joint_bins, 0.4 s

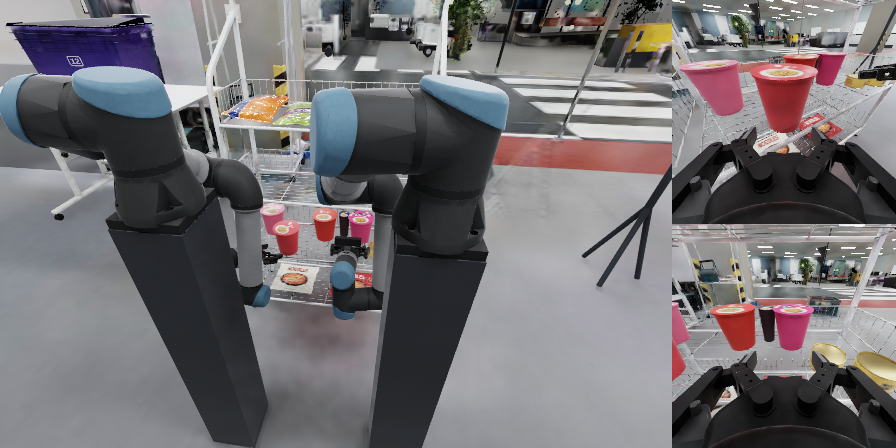R joints -169 37 63 -261 -101 3, 510 -64 -447, 95 -1 -31, -1 -100 1, 85. L joints -184 40 63 -257 -116 12, 480 245 -488, 77 -49 -40, -54 -84 0, 85. Camera -466 -144 323, 82 12 -57, 14 -99 0

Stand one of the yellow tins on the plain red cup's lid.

144 127 118 150 78 152 255 124 130 132 119 139 122 255
